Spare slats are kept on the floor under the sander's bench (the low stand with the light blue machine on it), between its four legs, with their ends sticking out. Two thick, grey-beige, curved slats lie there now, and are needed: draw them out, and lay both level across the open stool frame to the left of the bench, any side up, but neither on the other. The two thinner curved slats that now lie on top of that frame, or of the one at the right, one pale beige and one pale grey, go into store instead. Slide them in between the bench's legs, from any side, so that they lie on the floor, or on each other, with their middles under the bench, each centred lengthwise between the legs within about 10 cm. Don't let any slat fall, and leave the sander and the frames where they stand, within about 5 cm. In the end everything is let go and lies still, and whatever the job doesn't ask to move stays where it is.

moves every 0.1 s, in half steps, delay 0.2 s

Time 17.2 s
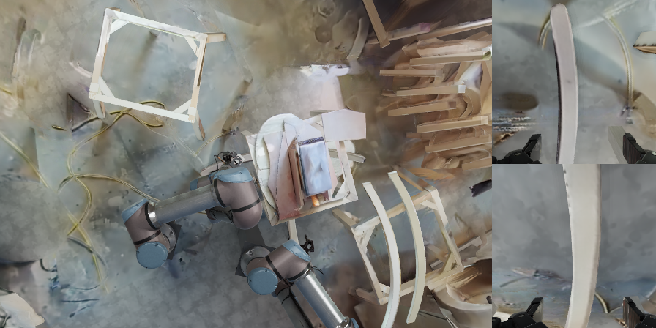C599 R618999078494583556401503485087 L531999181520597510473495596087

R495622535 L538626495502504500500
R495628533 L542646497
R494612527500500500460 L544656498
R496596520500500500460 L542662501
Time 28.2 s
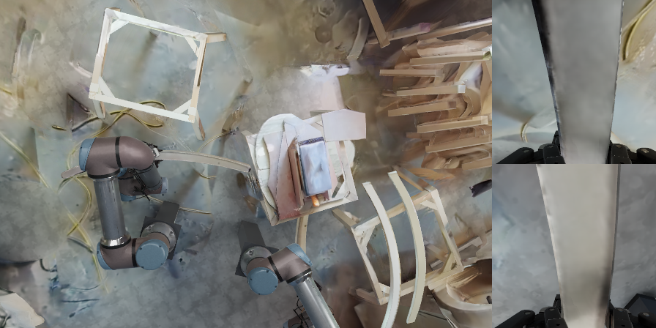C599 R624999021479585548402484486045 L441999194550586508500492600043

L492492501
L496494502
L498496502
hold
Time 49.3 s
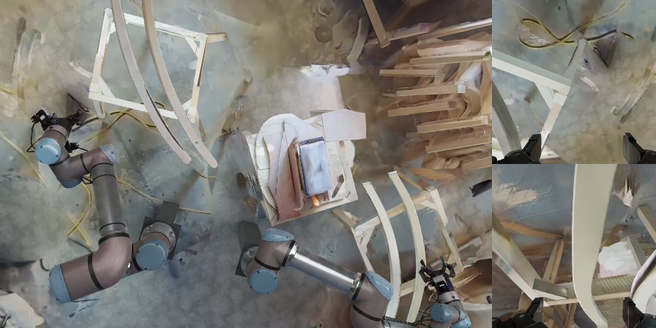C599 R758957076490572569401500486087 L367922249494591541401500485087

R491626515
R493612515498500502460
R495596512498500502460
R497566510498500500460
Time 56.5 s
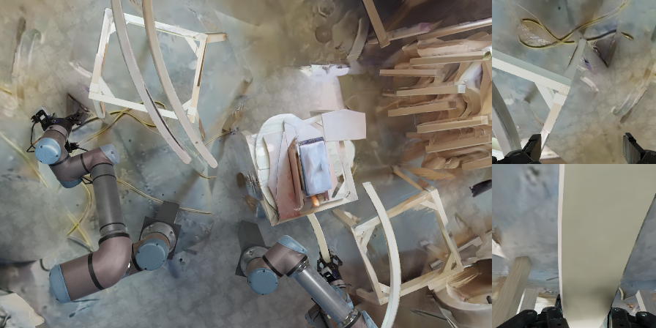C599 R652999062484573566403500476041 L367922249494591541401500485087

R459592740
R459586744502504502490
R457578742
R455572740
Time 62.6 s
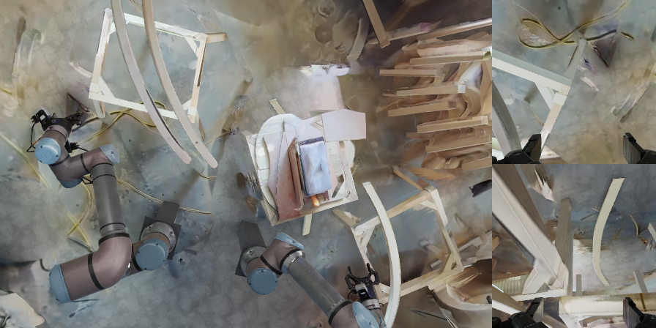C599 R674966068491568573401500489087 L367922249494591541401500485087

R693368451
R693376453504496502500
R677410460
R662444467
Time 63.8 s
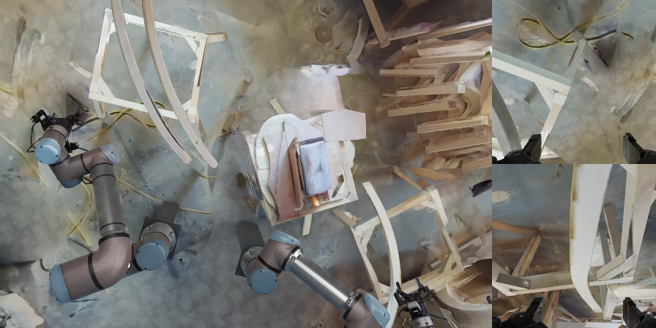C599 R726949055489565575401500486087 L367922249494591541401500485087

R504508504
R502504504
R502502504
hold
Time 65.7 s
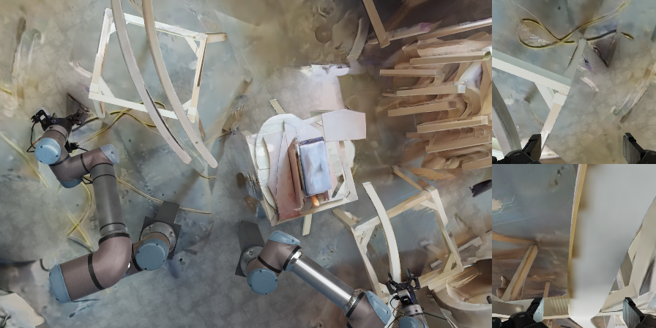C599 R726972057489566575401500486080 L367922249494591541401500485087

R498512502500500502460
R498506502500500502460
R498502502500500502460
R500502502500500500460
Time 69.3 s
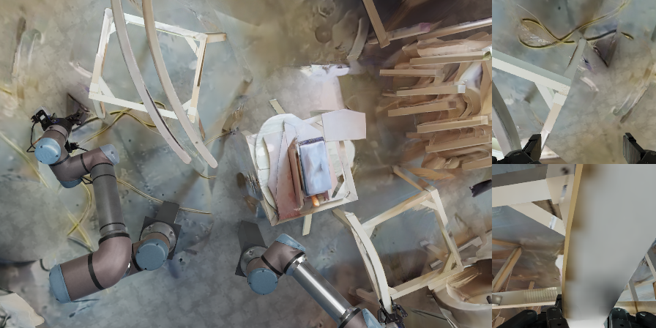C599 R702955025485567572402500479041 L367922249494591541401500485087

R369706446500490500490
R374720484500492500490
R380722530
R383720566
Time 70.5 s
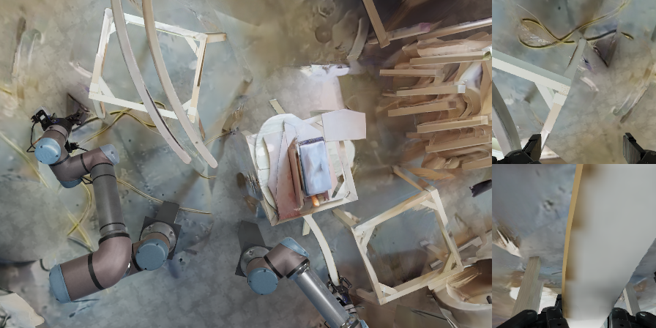C599 R659999036480568570404500473041 L367922249494591541401500485087

R391614715
R391606719502502500490
R396596725
R398588729
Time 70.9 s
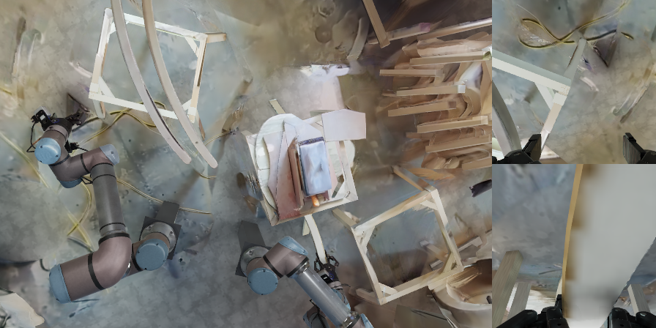C599 R648999057481568570404500474041 L367922249494591541401500485087

R402580733500502500490
R404572732
R412564726
R419558719
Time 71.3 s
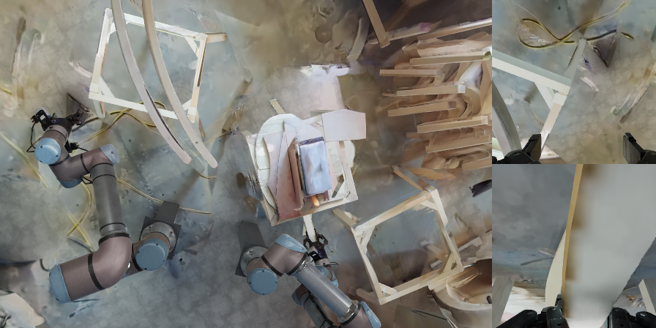C599 R635999087482568571403500475041 L367922249494591541401500485087

R428552704
R435548694
R442544679
R447542667
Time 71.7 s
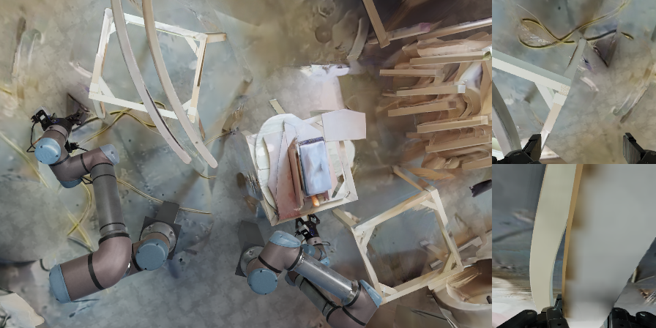C599 R626999113482569570403500475041 L367922249494591541401500485087

R458542654
R465544643
R474544630
R481544618
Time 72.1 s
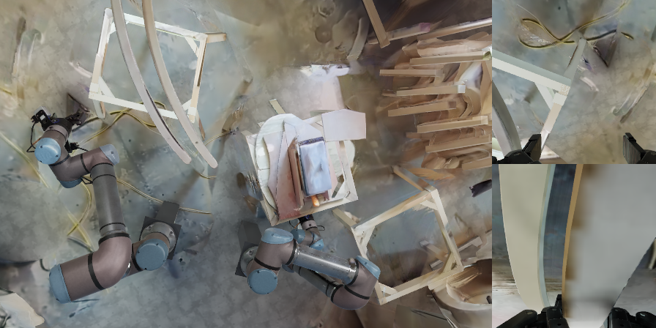C599 R621999134482569570403500475041 L367922249494591541401500485087

R486538597
R488534581
R491524557
R493516537
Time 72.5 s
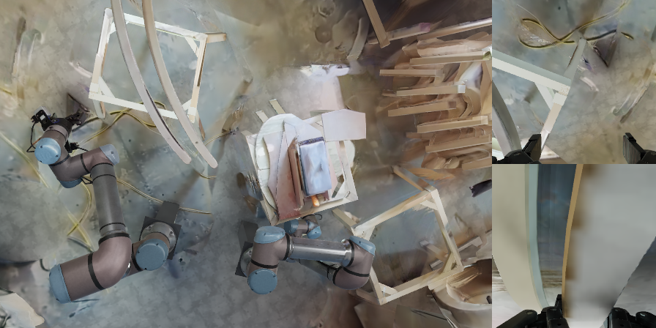C599 R619999148482569571403500475041 L367922249494591541401500485087

R494510521
R495506510
R494504506
R496502502
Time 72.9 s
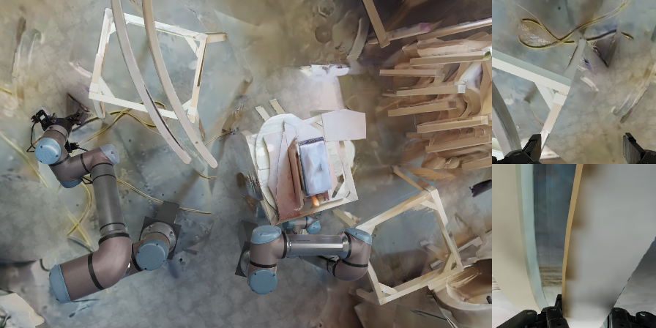C599 R618999153482568571403500475041 L367922249494591541401500485087

hold
hold
hold
hold
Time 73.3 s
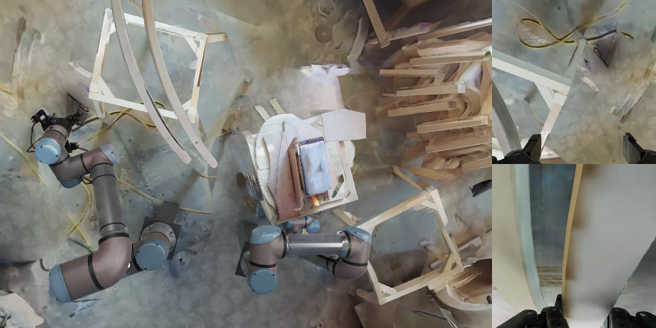C599 R618999154482568571403500475041 L367922249494591541401500485087

hold
R500498498500502500533
R500498498500502500533
R500498500500502500533
R500500500500502500533
R503494486500500500526
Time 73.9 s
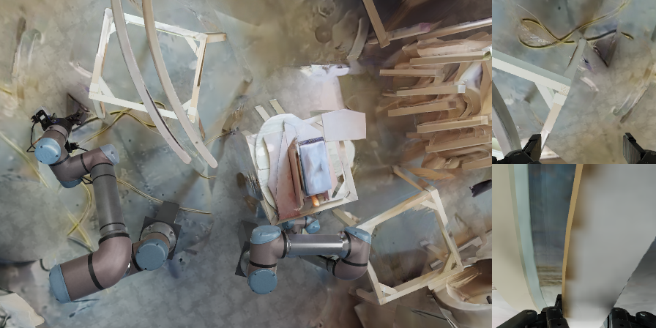C599 R618999153482568571403500475045 L367922249494591541401500485087

R508488469500500500512
R515472437
R527460408
R536440367
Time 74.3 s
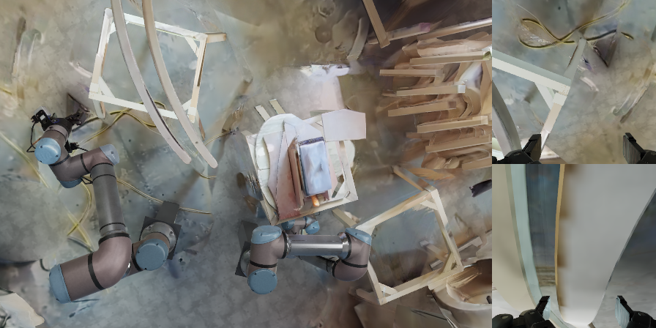C599 R618999152482568571403500476074 L367922249494591541401500485087

R543424336
R549410309
R552400293
R553394285498500500513
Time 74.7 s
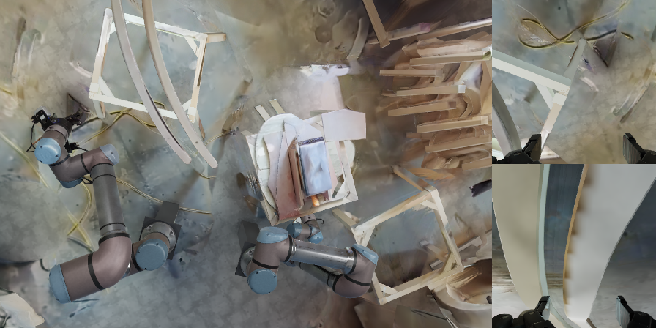C599 R622999138482568571403500476075 L367922249494591541401500485087

R553390281498498500513
R551386279492498499513
R551384279490498497513
R547386290486500495500
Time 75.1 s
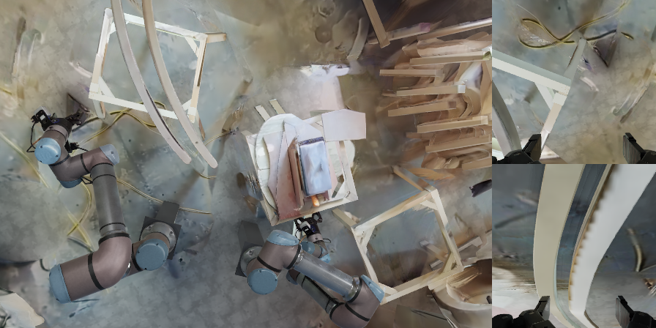C599 R628999113482569570403500476080 L367922249494591541401500485087

R546392300486500495500
R539410334488500497500
R531426365490500497500
R521450408492498499500
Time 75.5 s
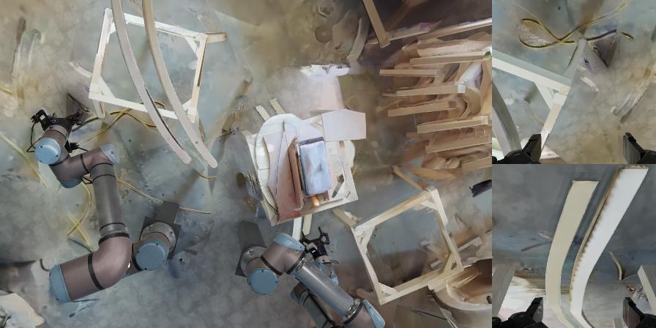C599 R635999088483572567403500476087 L367922249494591541401500485087

R513468441
R509482467
R507490483
R505494490
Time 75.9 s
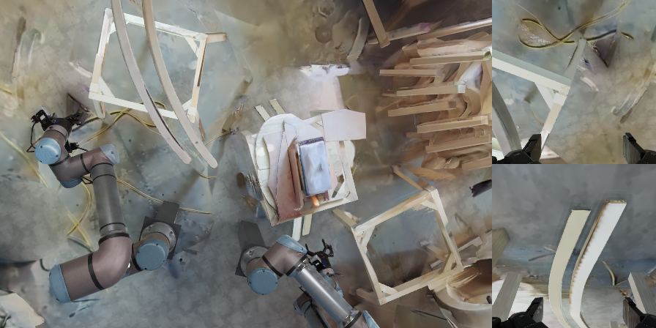C599 R637999075484575564403500476087 L367922249494591541401500485087

R504498496
hold
hold
hold
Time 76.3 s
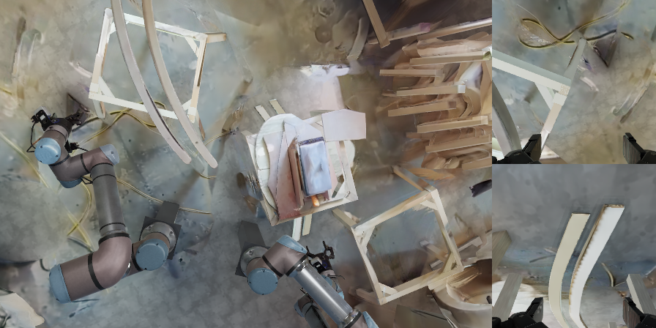C599 R638999073483575564403500475087 L367922249494591541401500485087

hold
hold
hold
hold
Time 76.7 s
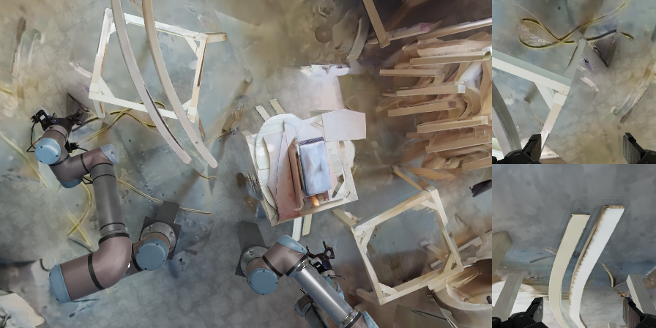C599 R638999073483575564403500475087 L367922249494591541401500485087

hold
hold
hold
hold
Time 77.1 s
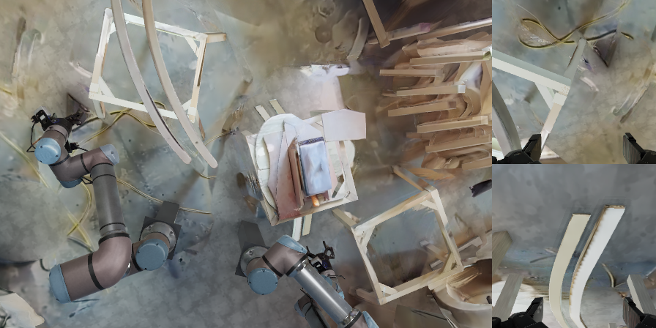C599 R638999073484575564403500475087 L367922249494591541401500485087

hold
hold
hold
hold
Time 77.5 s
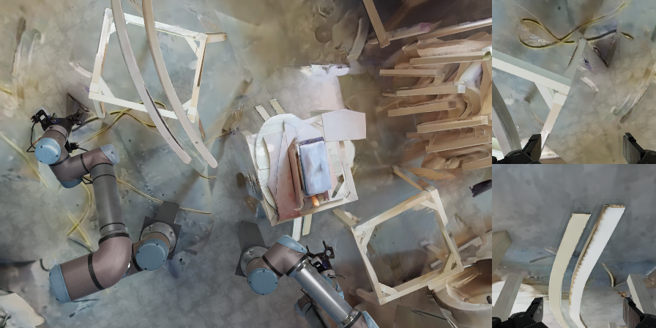C599 R638999074483575564403500475087 L367922249494591541401500485087

done
